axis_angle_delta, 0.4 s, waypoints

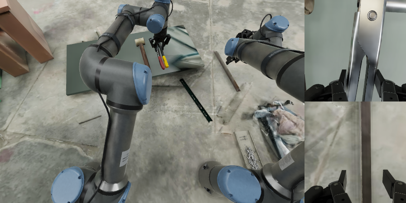R 654 -510 88, 20 4 -98, 23 -97 1, 56. L 769 -46 87, 0 0 -100, 29 -96 0, 43. Camera 75 8 754, 41 -1 -91, -1 -100 0

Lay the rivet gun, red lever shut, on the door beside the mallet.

right position: -0.1 -0.1 -2.7; rotation: 0.02 0.79 0.61 0.7; gripper: 5.6
left position: 0.1 0.0 -1.8; rotation: 0.32 -0.31 0.90 0.3; gripper: 0.3
